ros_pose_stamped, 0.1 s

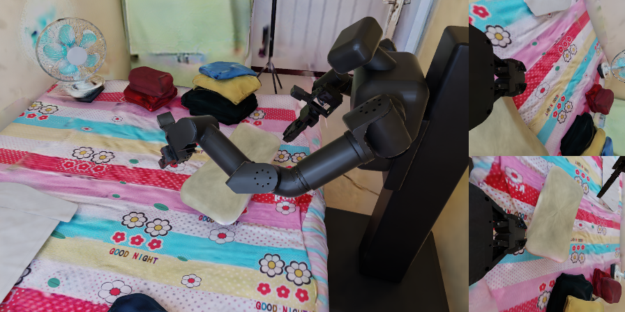R 260 -192 136, 57 9 -82, 16 -99 0, 0. L 658 100 142, 46 -40 -79, -67 -75 -1, 0. Camera 174 968 969, 20 -75 -63, -97 -26 1
right_pose: {position: {x: 0.2602, y: -0.1920, z: 0.1359}, orientation: {x: -0.950, y: -0.074, z: -0.301, w: 0.024}}
right_gripper: {position: 0.0000}
left_pose: {position: {x: 0.6583, y: 0.0999, z: 0.1415}, orientation: {x: 0.883, y: -0.339, z: 0.304, w: 0.112}}
left_gripper: {position: 0.0000}

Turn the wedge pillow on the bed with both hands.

right_pose: {position: {x: 0.2542, y: -0.1795, z: 0.1174}, orientation: {x: -0.958, y: -0.075, z: -0.276, w: 0.022}}
left_pose: {position: {x: 0.6615, y: 0.0828, z: 0.1292}, orientation: {x: 0.882, y: -0.356, z: 0.288, w: 0.112}}
